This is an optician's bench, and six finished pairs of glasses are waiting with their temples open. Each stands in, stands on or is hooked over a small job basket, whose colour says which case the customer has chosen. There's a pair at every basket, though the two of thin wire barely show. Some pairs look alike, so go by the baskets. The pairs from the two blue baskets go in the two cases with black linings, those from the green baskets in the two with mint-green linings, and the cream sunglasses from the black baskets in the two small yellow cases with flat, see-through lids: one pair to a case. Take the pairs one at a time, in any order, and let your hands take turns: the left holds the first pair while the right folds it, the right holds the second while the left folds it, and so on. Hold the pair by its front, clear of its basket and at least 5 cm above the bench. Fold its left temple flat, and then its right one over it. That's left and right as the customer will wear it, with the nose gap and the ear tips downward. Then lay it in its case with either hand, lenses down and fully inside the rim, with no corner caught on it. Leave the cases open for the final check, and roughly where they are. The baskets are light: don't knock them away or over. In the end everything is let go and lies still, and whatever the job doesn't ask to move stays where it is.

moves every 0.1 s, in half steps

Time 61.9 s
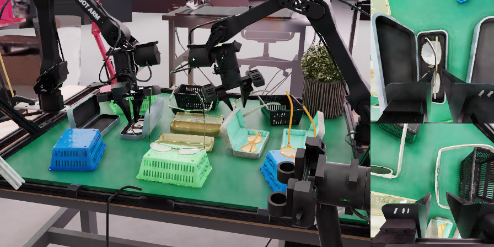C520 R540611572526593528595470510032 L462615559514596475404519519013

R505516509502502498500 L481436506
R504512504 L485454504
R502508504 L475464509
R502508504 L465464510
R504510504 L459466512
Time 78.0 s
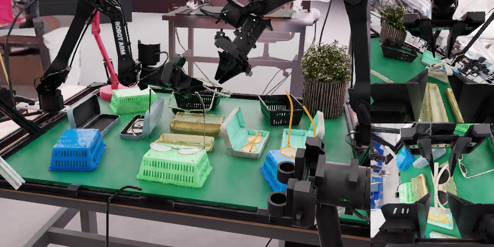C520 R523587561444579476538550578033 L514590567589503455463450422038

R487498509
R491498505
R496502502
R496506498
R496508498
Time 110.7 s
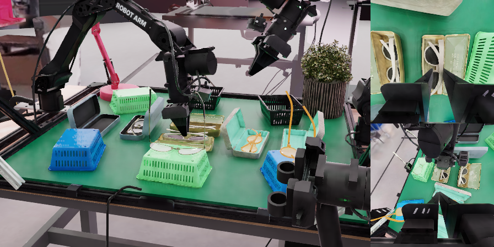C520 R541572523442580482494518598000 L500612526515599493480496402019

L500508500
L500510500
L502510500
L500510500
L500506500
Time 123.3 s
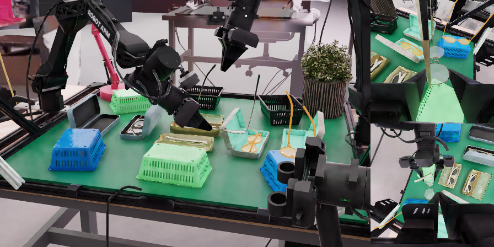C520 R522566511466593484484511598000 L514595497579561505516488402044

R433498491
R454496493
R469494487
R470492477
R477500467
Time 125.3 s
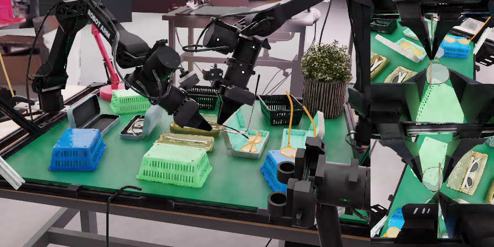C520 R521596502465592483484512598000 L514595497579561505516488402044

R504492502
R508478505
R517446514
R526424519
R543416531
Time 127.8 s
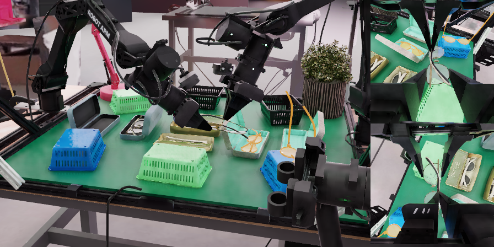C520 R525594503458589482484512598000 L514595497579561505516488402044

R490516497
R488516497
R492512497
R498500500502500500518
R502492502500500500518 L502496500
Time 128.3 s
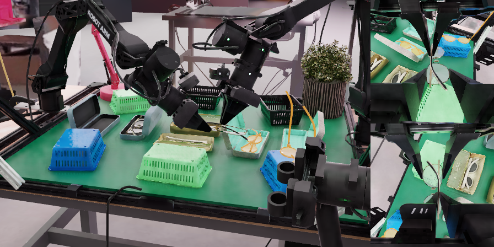C520 R523596502458589483484512598009 L514595497579562505515488402044

R500496500500500500514
R498504498
R496508500
R498510500
R500510498
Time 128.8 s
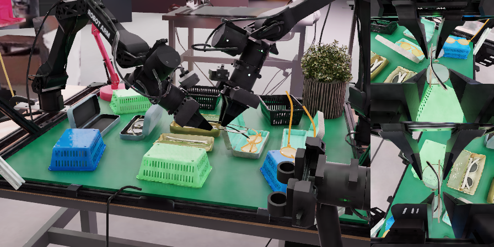C520 R523597502458589483484512598017 L514595497579561505516487402044

R500510498
R498508498
R500506500500500500482
R502504500500500500482
R500504500500500498492 L500496500
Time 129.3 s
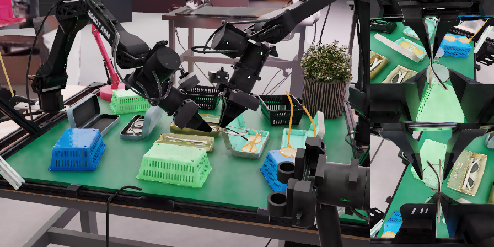C520 R522598502458589483484512598003 L514596497578562505515488402044

hold
hold
hold
hold
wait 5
L500498498500500500518
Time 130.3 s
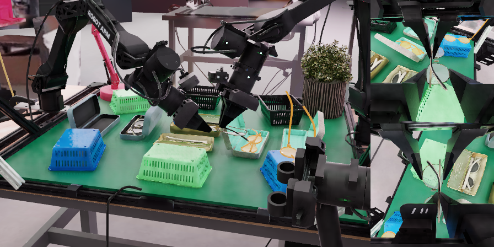C520 R522598502458589483484512598003 L514596497578562505515488402044

L502498500500500500518
R510506503498496500497 L494492499500498500516
R520508504498492498497 L482494498
R538506522497482494497 L464484500500498500500
R548500537493474493497 L450474501496496500500
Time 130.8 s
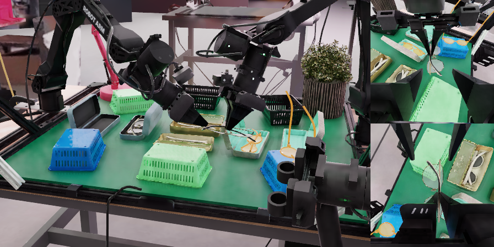C520 R528600505463590478477515596003 L510591497579561506517487402060

R537498532494480495497 L464480502
R537494530496480496497 L459488510498496500500
R546490539497476494497 L449488523498494500500
R544492541495476493497 L447488522
R551494532497476494497 L455492525498494500500
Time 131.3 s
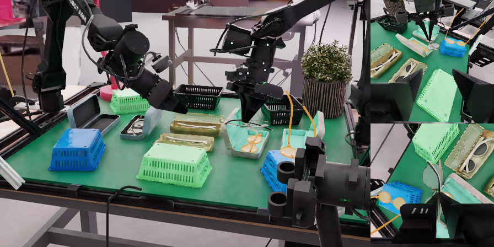C520 R539599514474591467460521589003 L498586501580560507521483404060

R557490530496476496497 L454496533498494500500
R555490528498476496497 L456500531
R555498528498476496497 L459500530498496500485
R561504529499474494497 L461500530496494500485
R554506526498478496497 L467502527496494500490
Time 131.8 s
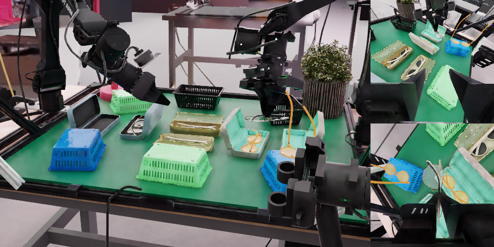C520 R552599521485591461445525580003 L489584508580559509525481405047

R551508528500476498497 L465504526498494502488
R555514530502472496497 L463500528498494500488
R540510522502478498497 L474500519498496500493
R534512518502476498497 L480502514496496500493
R534514522502474498497 L482502516496494500494
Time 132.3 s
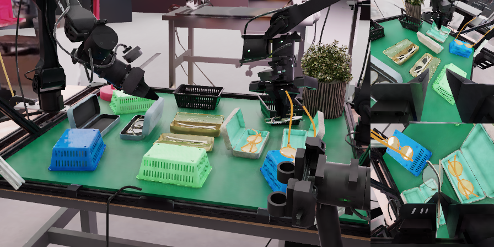C520 R564602528496591460429526566003 L482583514581558511529477407032

R526512517502478498497 L487504513
R519512510504478498497 L489504509498496500500
R517516510506472501497 L489504511498494500500
R513516509508466503497 L487504511496492500500
R507516507508466503497 L487502509494492497500
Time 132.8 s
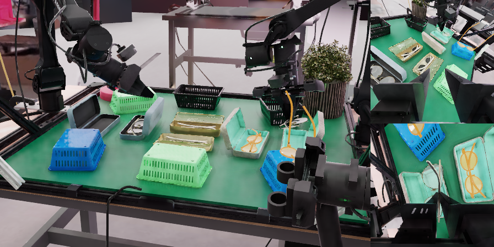C520 R570605531507593464416525548003 L479583516581557514534473410030

R504516502510468503497 L485504508496494498500
R502516502510470503497 L487504509496494498500
R500510502508480503497 L491504507
R498508502506484503497 L493504507498496500500
R500508502506484505497 L493502505
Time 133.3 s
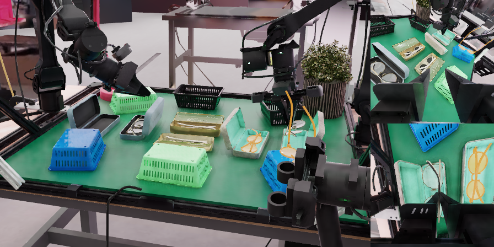C520 R570609531511595471407521531003 L477582518582556515538469413030

R498508502508484505497 L493504505498496500500
R498506502506488505498 L494504503
R498506500504494502497 L495504506500496500500
R498508500502496502498 L493504505500496500500
R498504500 L496502504
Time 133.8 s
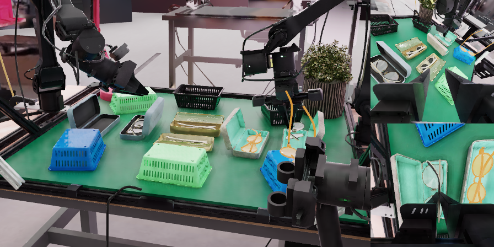C520 R570610531512596475405518525003 L475582519582555517540468414030

L498504500
L500504500
L498506500
L498506500
hold
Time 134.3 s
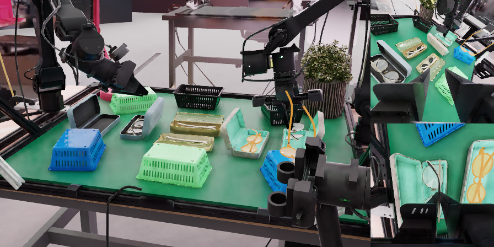C520 R570611531511596475405517524003 L475582519582555517540467415030

hold
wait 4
R502506502
R506512505500500498498
R506518503
R504520502
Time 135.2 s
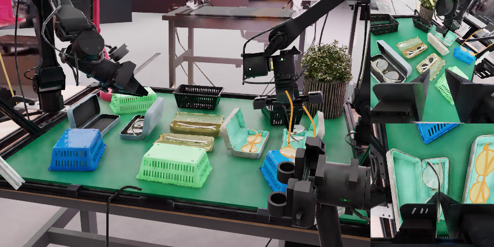C520 R571613532512596475405518524003 L475583519581555518540468414030

R502520500
R500512500
R502510500
R502510500
R500510498
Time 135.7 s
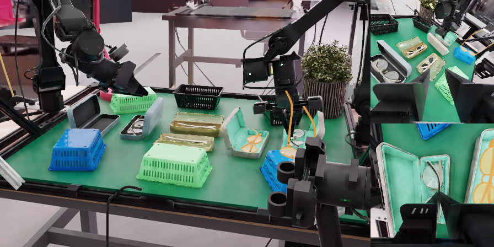C520 R571616532512596475405518524003 L475583519581555518540468414030

R498510500
R500506500
R502506500
R502508498
R502506500498500498514
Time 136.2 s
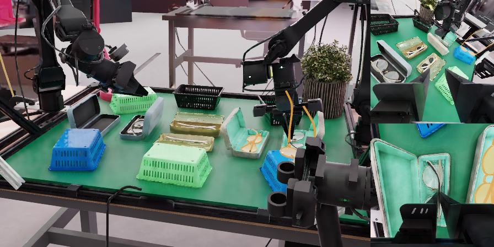C520 R571618532512596475405518524004 L475583519581555518540468414030

R500502500500500500512
R498500500500500500509
hold
hold
hold
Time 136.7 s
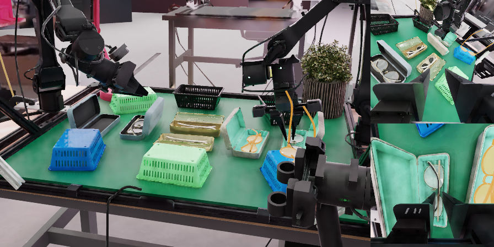C520 R571618532512596475405518524013 L475583519581555518540468414030

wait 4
R500484500498500502500
R500468500496498504500
R497436490491496507506
R492412481487492511506
R480402462485490512511
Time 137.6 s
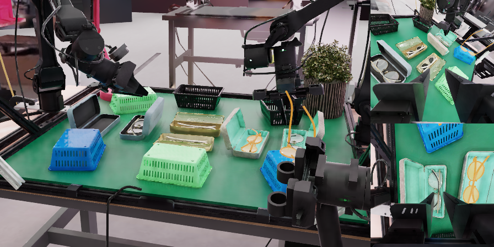C520 R569604529508595469403515519020 L475583519581555518540468414030

R474406445485490510508
R473418435483490510505
R473428437483490510500
R476442441483490508500
R478448443483490508500
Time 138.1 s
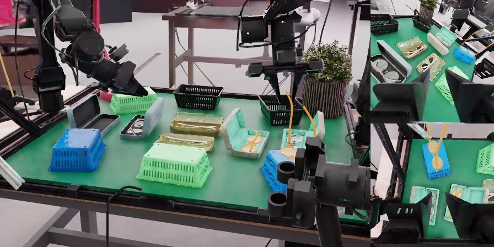C520 R562586514503590456401508509026 L475583519581555518540468414030

R483462452483490508500
R488474461483490508500
R493488471483490506500
R494494477483488506500
R498502482483488504500
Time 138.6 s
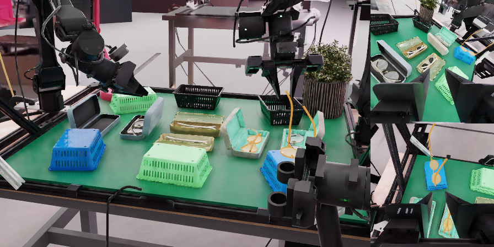C520 R560581506503583444400503499026 L475583519581555518540468414030

R500506484486488502500
R501506490492494501500
R501506492494494501500
R501506494492494503500
R501506492490494503500
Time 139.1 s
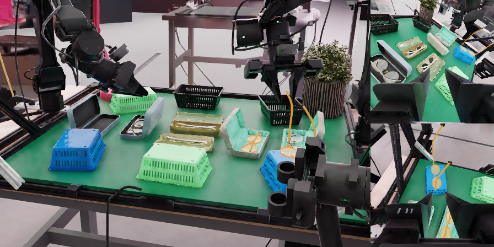C520 R560583503505577437400500493026 L475583519581555518540468414030

R501506494492494501500
R501506494494494501500
R503506494492492501500
R502506496494494501500
R500502498
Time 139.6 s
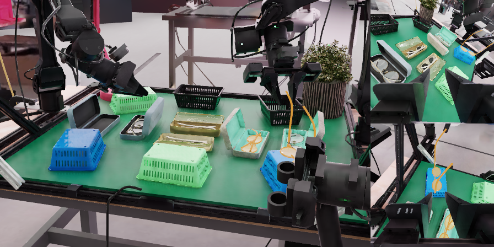C520 R560584502507574433401498488026 L475583519581555518540468414030

hold
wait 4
R503506494
R505510490
R507514487
R508516485498500498500
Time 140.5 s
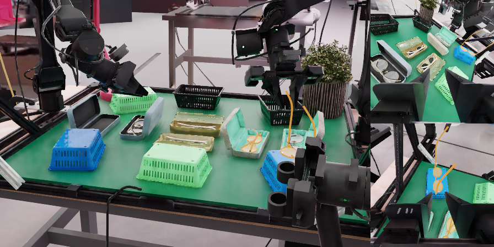C520 R561586500507574433401499488026 L475583519581555518540468414030

R506516485
R503514488
R503512488
R503510490
R503506494
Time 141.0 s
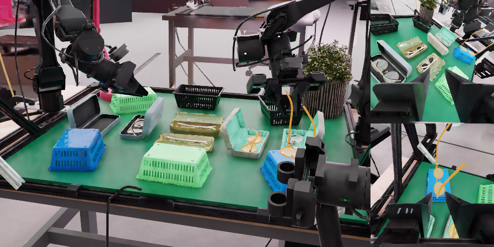C520 R562589497508573432401499488026 L475583519581555518540468414030

R500506496
R503508492
R501508492
R501508494
R501508494
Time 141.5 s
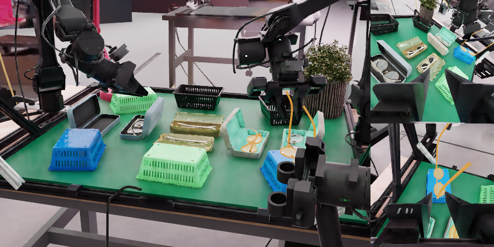C520 R562591496508573432401499488026 L475583519581555518540468414030

R501506494
R502504496500500500473
R502500498500500500473
R500500500500500500485
hold
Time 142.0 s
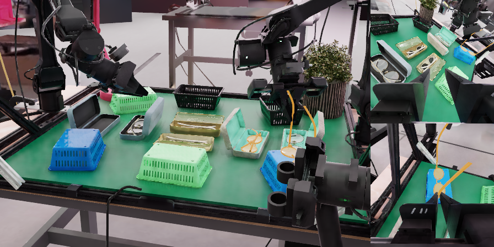C520 R562592495508573432401499488004 L475583519581555518540468414030

hold
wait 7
R500486500 L498494502
R500472500500502500497 L494492501
R481458512498512498497 L490482501496500500500
R463452524498520496497 L486474502
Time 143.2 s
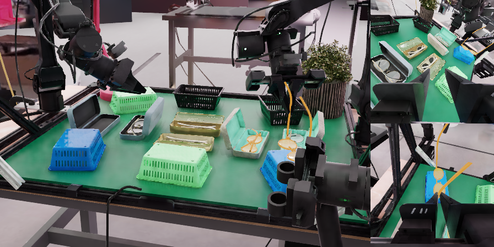C520 R559586497505573432400500493004 L474580520581555517540467415030

R465460522498518496497 L488478503
R459476526498516496497 L486480502498502498500
R448484535498518496497 L484474502
R441484540500522496497 L480470502
R442488538499522494497 L478474500498502500500
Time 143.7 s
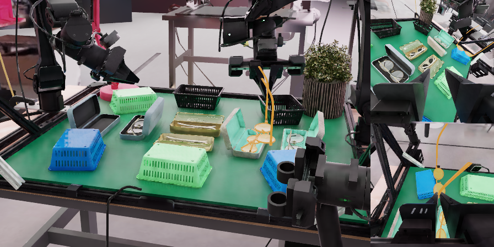C520 R547580505496572431401504510004 L469574520582555516539466415030

R440490538499520494497 L476476497496502498500
R441492540499520494497 L478476498
R441490540499520494497 L477484493
R439492540499522494497 L477492491
R442492538501520494497 L477496489
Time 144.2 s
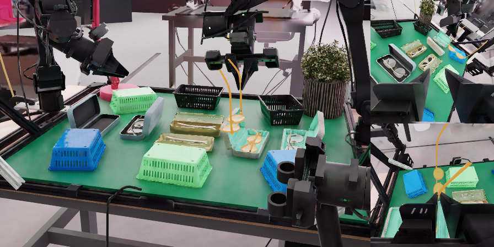C520 R532578515488572432404510527004 L463570519583554514538464415030

R442494538499520494497 L481502490
R439496540499522492497 L485506490498500500500
R446496534499520494497 L489508491
R446494534501522494497 L495510493
R442494538501524492497 L498510496
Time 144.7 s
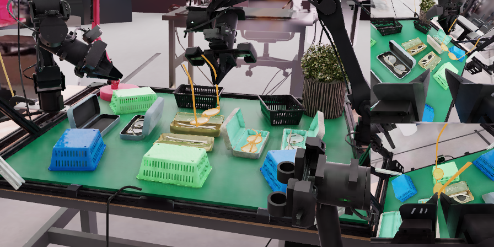C520 R519578523481573434410515542004 L460571517583554513538463415030

R459498528501518494497 L500508496
R463498522499520492497 L502508498
R461498524499522492497 L504508498
R470496519499518494497 L504506500
R480500514499518492497 L506506501
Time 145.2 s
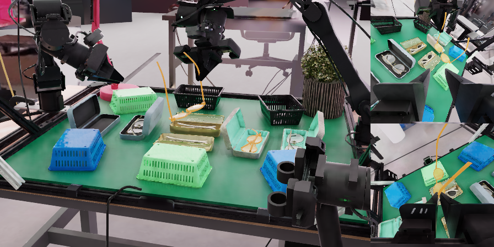C520 R509577529475574438421522558004 L461573516583554514538463415030

R478500514501524490497 L508506501500502502500
R478498516499530488497 L510506501502502502500
R481498512499530488497 L508508501
R483498510499530488497 L508506501502500502500
R485500508501528488497 L508508503502498504500
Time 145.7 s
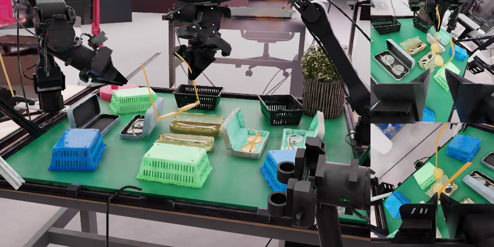C520 R504577532468577445441529575004 L463575517582555514538465415030

R491500505501518494497 L506504501
R493500505501514494497 L504504500502500502500
R493500505499514492497 L504502498
R491498507499518492497 L506502499502500502500
R494500503501512494497 L504504500
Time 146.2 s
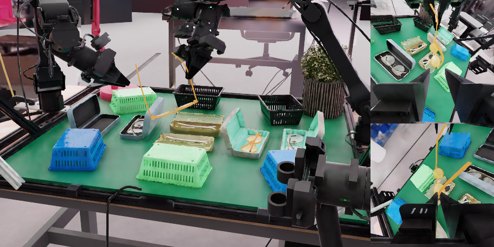C520 R503577534466579449453533582004 L465576517581556515539466414030

R493500505500510496497
R493498505500512496497 L502502500502500502500
R496500504500508496497
hold
hold
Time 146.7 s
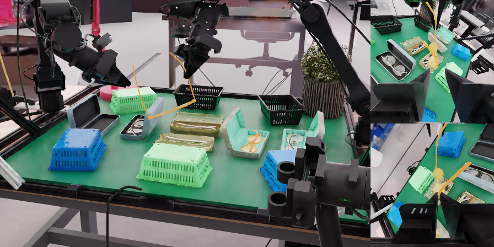C520 R501577534465581452461534586004 L465576517581557516540468414030

hold
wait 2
L506504501
L512510503500500498500
L515512506
L517514506500500496500
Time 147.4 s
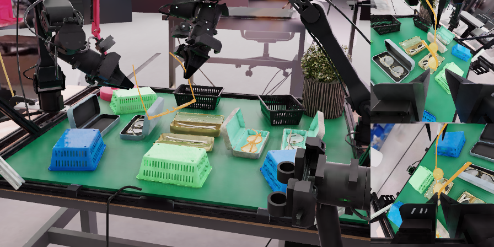C520 R501577534465581452460534585004 L467578518581557515539467414030

L518510504
L516510502
L508506501
L508506503
L508506503
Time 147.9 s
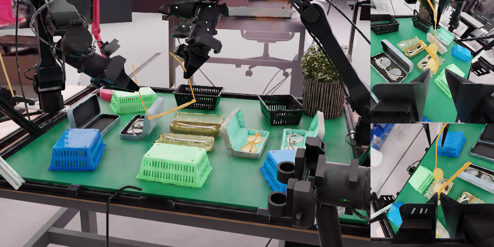C520 R501577534465581452460534585004 L470580518582555515539466414030

L508508503
L506506501
L506506501
L508506503
L508506503
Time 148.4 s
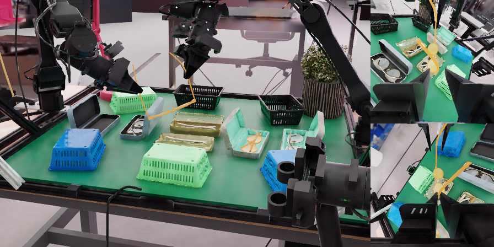C520 R501577534465581452460534585004 L472581519582555515539466414030

L504502500
L502502500500498500470
L500500500500498500470
L500500500500500500482
hold
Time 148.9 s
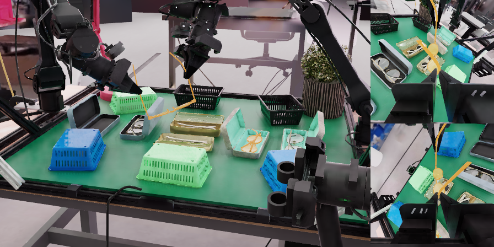C520 R501577534465581452460533585004 L473581519582555516539467414004

hold
hold
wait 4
R500500500500500500525
R500500498500500500525
R500500500500500500518
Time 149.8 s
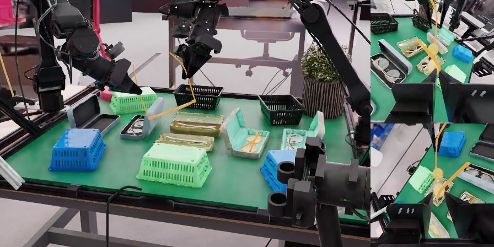C520 R501577534465581452460533585026 L473581519582555516539467414004

hold
hold
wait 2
R505488507498500504500
R511476513495502508500
R525484527490504515511
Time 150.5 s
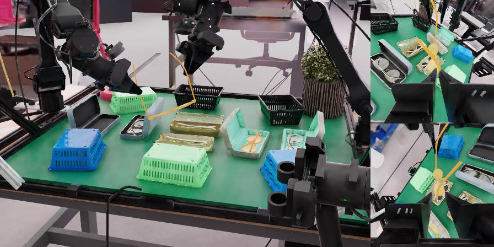C520 R503575536462578451460534585029 L473581519582555516539467414004

R539500534486504521511
R538532522483504524522
R527548507485502523517
R515540496490500515509
R506530497490502517509
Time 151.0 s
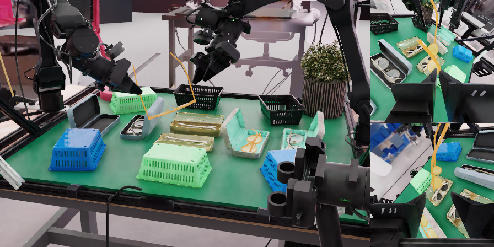C520 R510582540448564444456536582054 L473581519582555516539467414004

R501528492488502521508
R501522492490502515505
R501512494490502515500
R499512492486500521500
R499516490483500524500
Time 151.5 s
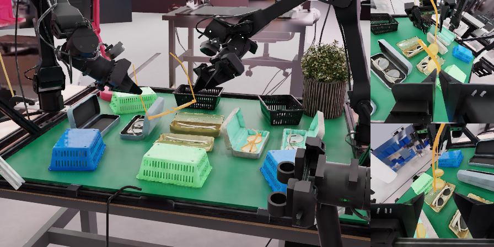C520 R510586538439551439452537580060 L473581519582555516539467414004

R499514492485500523500
R499508494490498515500
R499504494493498511500
R499506494493498513500
R500508496493498513500
